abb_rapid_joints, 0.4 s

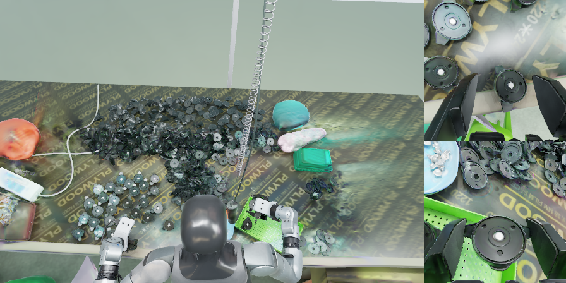R joints -7 -34 -12 3 -3 -15 68, 256 -180 68, 48 69 -55, 88 -35 33, 60. L joints 37 55 40 -35 -34 60 -33, 128 313 51, 39 -8 -92, -31 -95 -5, 55. Camera -143 1 1114, 57 -2 -82, -2 -100 1
T_ROB_R: MoveAbsJ [-7.5,-34.2,-12.1,3.5,-2.9,-14.7,67.5], vmax, fine, tool0;
T_ROB_R: g_MoveTo 60.4;
T_ROB_L: MoveAbsJ [36.8,55.4,39.5,-34.7,-34.1,59.6,-32.6], vmax, fine, tool0;
T_ROB_L: g_MoveTo 55.2;

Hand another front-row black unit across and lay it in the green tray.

T_ROB_R: MoveAbsJ [-7.5,-34.2,-12.1,3.5,-2.8,-14.7,67.5], vmax, fine, tool0;
T_ROB_R: g_MoveTo 19.5;
T_ROB_L: MoveAbsJ [35.7,42.0,45.0,-42.4,-39.7,71.3,-21.7], vmax, fine, tool0;
T_ROB_L: g_MoveTo 56.6;
